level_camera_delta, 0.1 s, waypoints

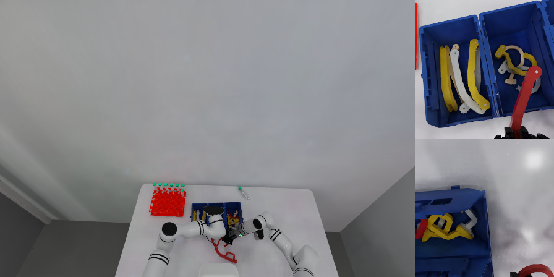R 64 1248 419, -49 87 6, -5 4 -100, 10. L 1 1240 434, -6 98 20, 99 9 -11, 12. Camera 1317, -1 73 68, 100 2 0

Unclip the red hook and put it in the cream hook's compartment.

R500500500500500500490 L490483501500499500488
